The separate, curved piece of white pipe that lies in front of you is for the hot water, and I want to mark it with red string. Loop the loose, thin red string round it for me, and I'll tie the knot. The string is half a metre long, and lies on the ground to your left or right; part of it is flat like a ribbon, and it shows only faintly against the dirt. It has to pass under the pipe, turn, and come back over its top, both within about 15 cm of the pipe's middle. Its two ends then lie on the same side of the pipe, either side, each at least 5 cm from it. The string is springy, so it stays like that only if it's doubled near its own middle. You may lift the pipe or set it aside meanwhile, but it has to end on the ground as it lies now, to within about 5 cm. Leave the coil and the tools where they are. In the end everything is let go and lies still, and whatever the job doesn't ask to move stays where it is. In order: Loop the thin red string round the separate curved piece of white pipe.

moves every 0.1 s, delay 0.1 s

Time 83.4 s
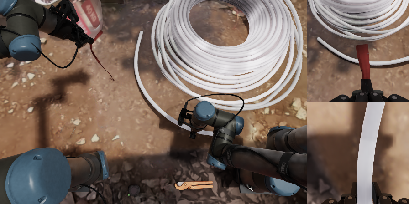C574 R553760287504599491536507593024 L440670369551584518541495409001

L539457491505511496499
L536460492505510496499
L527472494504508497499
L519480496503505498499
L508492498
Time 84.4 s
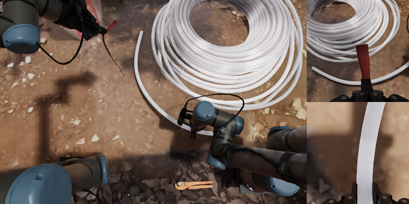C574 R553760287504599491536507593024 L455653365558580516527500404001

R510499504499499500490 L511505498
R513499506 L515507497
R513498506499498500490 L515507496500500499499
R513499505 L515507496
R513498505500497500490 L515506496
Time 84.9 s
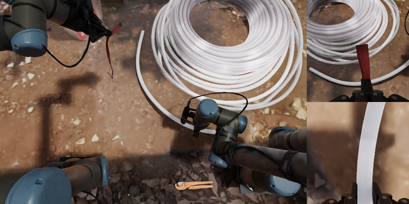C574 R558760289504599490534508594024 L461656364559579516527500404001

R513498505 L515506497
R511498505 L513505497
R511498505500499500490 L513505497
R511498505500498500490 L513506497500500499499
R513498506 L515507497
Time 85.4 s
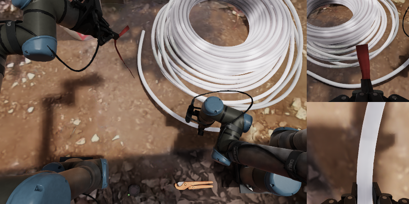C574 R563759292505599490532508594024 L467658363559579516527500404001

R513499506500497500490 L515507497
R513499507 L516506497
R512498506500497500490 L515507497
R512498506 L515508497500500499499
R511498505 L513507497
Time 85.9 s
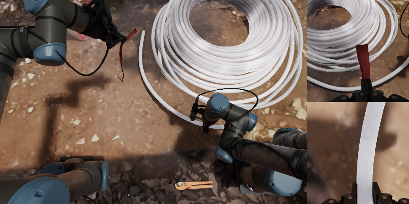C574 R569759294506599490528508596024 L474661361560578516527500404001

R511498506500498500490 L513507497
R511498506 L514506497
R512498507500497500490 L515508497
R512498507 L515508497
R513498507500498500490 L515508497500500499499
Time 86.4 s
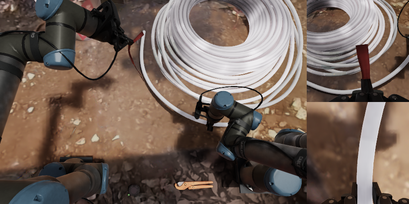C574 R575758297506599490526508596024 L480663360561578517527499404001

R512498506500498500490 L514508497
R512498506 L514507497
R511499506500498501490 L513506497
R510499506500498501490 L512506498
R508499506 L511506498
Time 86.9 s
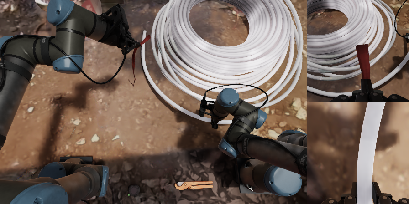C574 R580758300506599490523509597024 L486666358561577517527499404001

R507498505500498500490 L510506498
R507498505 L509506498
R506498505 L508505499500500499499
R505498505 L508505499
R504498504500499500490 L507504499
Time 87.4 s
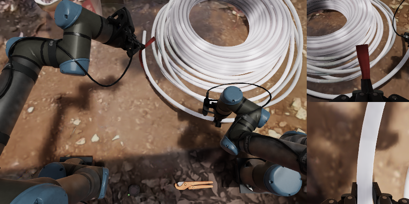C574 R584758301506599489522509597024 L490668357562577517527499404001

R504498504 L507504499
R503499503 L505504499
R503499504 L505504499
R502499503500499500490 L504503499
R502499503 L504503500
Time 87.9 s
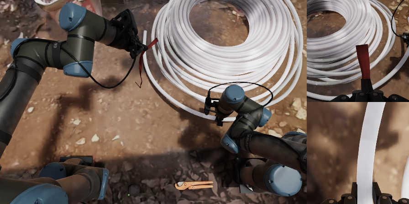C574 R585757303507599489521509597024 L493669357562576517527499404001

R502499502 L503503500
R502499502 L503503500
R502499503500499501490 L503503500
R501499503 L503503500
R501499503 L502503500
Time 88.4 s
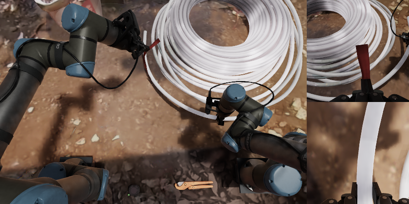C574 R587757303507599489519510598024 L495669357562576517527499404001

R500499502 L502503500
R501499502 L502503500
R501499502 L503503500
R501499502 L502502500
R501499502 L503502500
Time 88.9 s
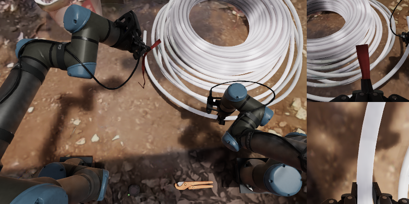C574 R588757304507599489519510598024 L496670356562576517527499404001

R501499502501499500490 L502502500
R501498502 L503503500
R500498502 L502502500
L501502500
hold
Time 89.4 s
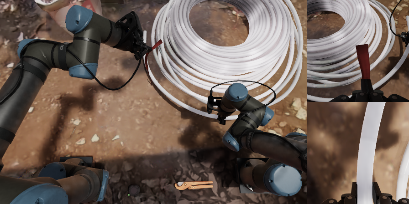C574 R588757304507599490519509598024 L497670356562576517527499404001

hold
hold
hold
hold
hold
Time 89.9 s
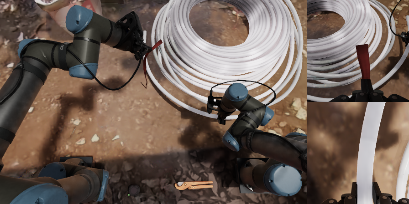C574 R588757304507599490518509598024 L497670356562577517527499404001

hold
hold
L491519504500500503499
L467564510498499512499
L435620511496498523499
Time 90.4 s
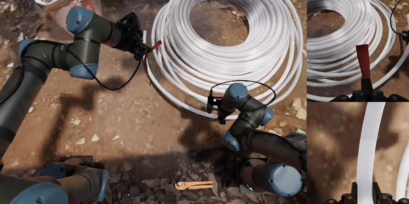C574 R588757305507599490518509598024 L493678357559579516527500404001

L447595507496498519499
L434606496495499522499
L424609483493500525499
L432598482493500522499
L444572478494501518499
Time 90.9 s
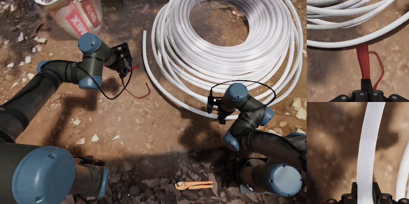C574 R588757305507599490518509598024 L460729354524597508528501404001

L462545483496502511499
L468538484496502509499
L492508496
hold
hold
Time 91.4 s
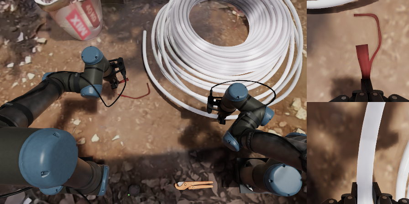C574 R588757305507599490518509598024 L451741349515599504527500404001

hold
hold
hold
L481497502
L447492503
L432491502
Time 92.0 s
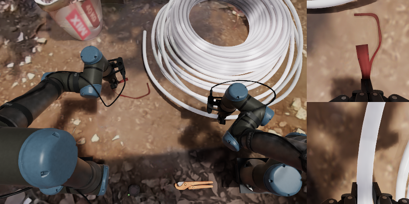C574 R588757305507599490518509598024 L445740350515599504527500404001

L455494500
L486498499
hold
hold
hold
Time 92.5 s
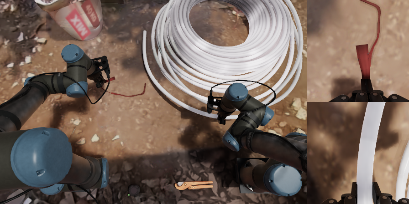C574 R588757305507599490518509598024 L433738350515599504527500404001

hold
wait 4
L482502495500500499499
L449504484501500496499
L437505479501500495499
L458502486502499497499
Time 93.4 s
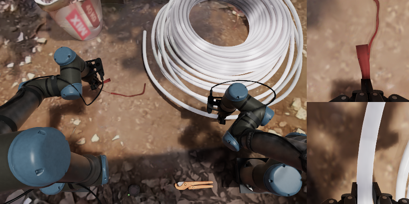C574 R588757305507599490518509598024 L420739345519598505527499404001

L488500496
hold
hold
hold
R497500501
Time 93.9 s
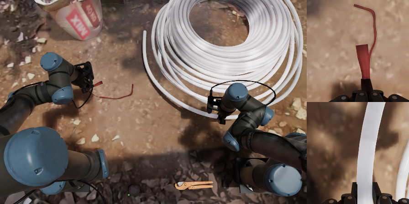C574 R588757305507599490518509598024 L417739344519598506527500404001

R487501503500502500490
R472501507501504500490
R455502509502507499490
R440503510503508499490
R428506507503510499490
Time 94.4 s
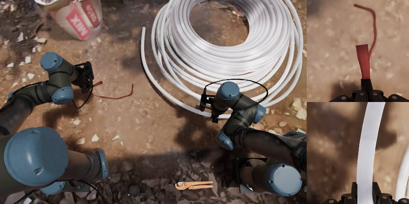C574 R574757308507599492525507596024 L417739344519598506527500404001

R418508503503511500490
R409511496503512501490
R402513489503513501490
R399516480503514501490
R399519471503514501490
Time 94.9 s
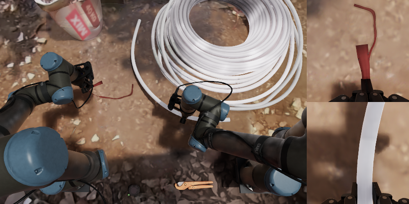C574 R533762305504600496543502590024 L417739344519598506527500404001

R403522462502514501490
R408523456502513501490
R417523452501512501490
R426523450501511502490
R439522452501510501490
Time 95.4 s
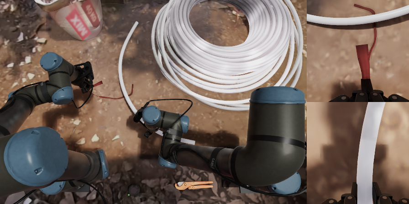C574 R493771286501600498560501580024 L417739344519598506527500404001

R451519457500508501490
R465515467500506500490
R479510479500504500490
R491506490
R499503497
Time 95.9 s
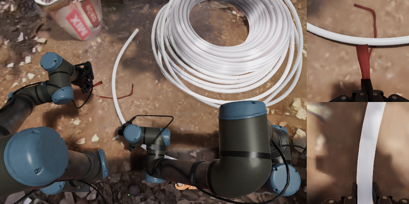C574 R478777272500600499567501574024 L417739344519598506527500404001

R501502499
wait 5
L506504502499501500499
L523515508497501502499
L548531514496500505499
L573547516495500508499
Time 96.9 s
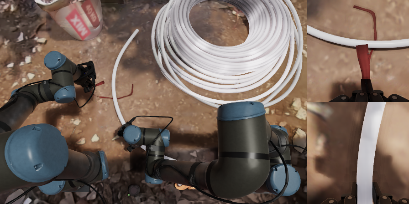C574 R478777272500600499567501574024 L424744347517599503527498404001

L591559511496500509499
L599565502497500510499
L597566491499500510499
L581557484500500508499
L554539485500500505499
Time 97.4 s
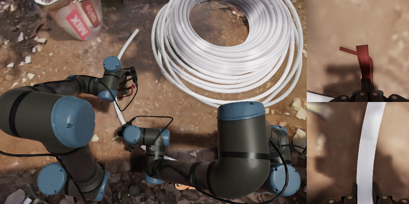C574 R478777272500600499567501574024 L465771348502600500527499404001

L525518491
L506505498
hold
hold
hold
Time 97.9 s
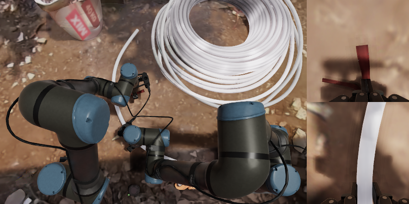C574 R478777272500600499567501574024 L471775346500600500527500404001

R500503500 L500505499
R500507500501499501490 L501509499501501500499
R499509500 L501510499
R500508500 L500509498
R499506500 L500507498
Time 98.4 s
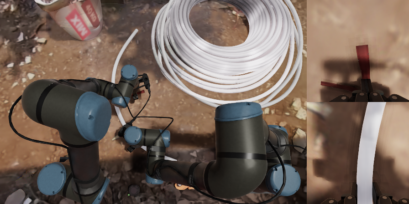C574 R478780272500600499567501574024 L471778346500600501527501404001

R499504500 L500506499
R499502500501500500536 L500503499499500500540
R499500500501500500536 L500501499499500500540
R499499500501500500536 L500500499500500500540
R500499501500500500526 L500499500500500500532
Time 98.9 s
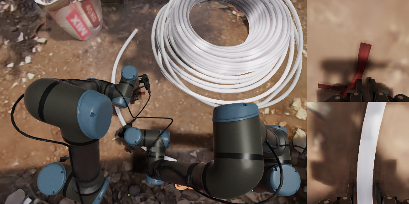C574 R478781272500600500567500574047 L471779346500600500526500404025

R500498501500500500513 L500498500500500500520
R500497501 L500497499500500500508
R499488500 L500488500
R499479500 L500480500
R501461501 L497462502
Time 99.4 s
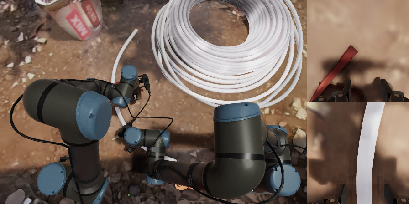C574 R478778272500600500567500574060 L471776346500600500526500404045

R504450502 L493451503500500499500
R517443505 L483443508501500497500
R529444508 L475445511502500494500
R536446509 L468447514502500493500
R536446509 L467447514502500493500
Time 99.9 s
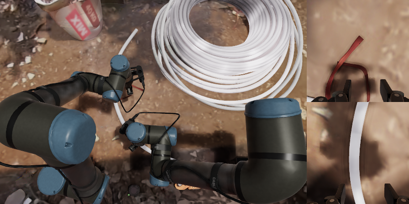C574 R487755274500600500567500574060 L463753349506600502526500404045

R536447509 L466447514502500493500
R536447510 L467447514502500493500
R536447510 L466447515502500493500
R536447510 L467447515502500493500
R536447509 L467447514502500493500
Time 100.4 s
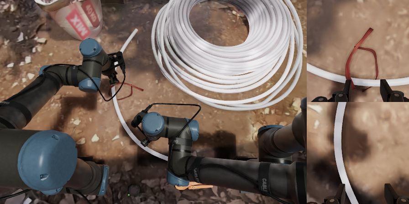C574 R503732279500600500567500574060 L447730355516599504526500404045

R535449509 L468448514502500493500
R527460507 L475460511502500495500
R520471506 L481471508502500496500
R509486503 L492487503
R504493502 L496493502
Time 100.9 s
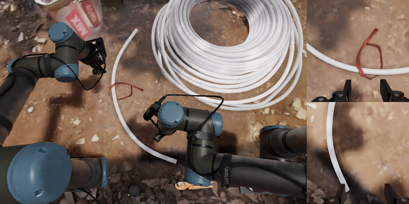C574 R514715281500600500567500574060 L437714359524597507526500404045

hold
hold
hold
hold
hold
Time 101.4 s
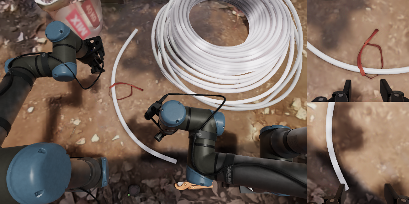C574 R514715282500600500567500574060 L437714360524597507526500404045

hold
hold
hold
hold
hold
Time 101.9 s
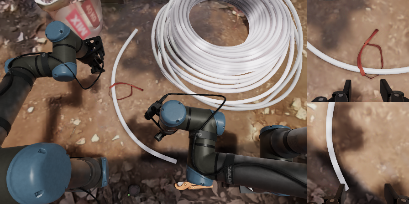C574 R514715282500600500567500574060 L437713360524597507526500404045

hold
hold
hold
hold
hold
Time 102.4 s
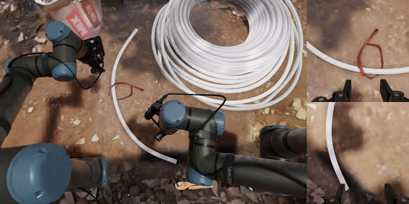C574 R514715282500600500567500574060 L437713360524597507526500404045

done
